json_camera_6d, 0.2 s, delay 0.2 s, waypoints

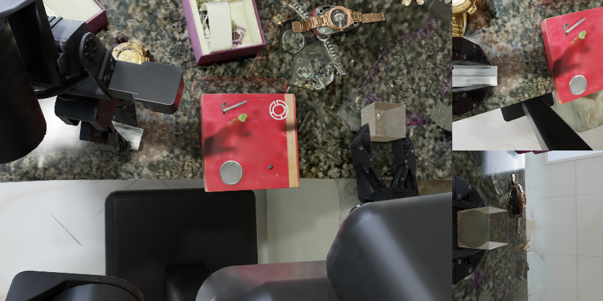R 275 -36 756, -2 -95 30, 98 5 22, 57. L -158 -28 657, 8 32 95, -20 93 -29, 32. Camera 693, 22 -8 -97
{"right": {"position": [0.275, -0.036, 0.756], "rotation": [0.220, -0.297, -0.929, 0.975, 0.045, 0.217], "gripper": 0.057}, "left": {"position": [-0.158, -0.028, 0.657], "rotation": [0.976, 0.165, -0.142, -0.201, 0.934, -0.294], "gripper": 0.032}}

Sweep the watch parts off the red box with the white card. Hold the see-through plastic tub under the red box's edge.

{"right": {"position": [0.275, -0.037, 0.756], "rotation": [0.217, -0.300, -0.929, 0.976, 0.042, 0.214], "gripper": 0.015}, "left": {"position": [-0.159, -0.028, 0.658], "rotation": [0.976, 0.168, -0.142, -0.203, 0.934, -0.294], "gripper": 0.000}}
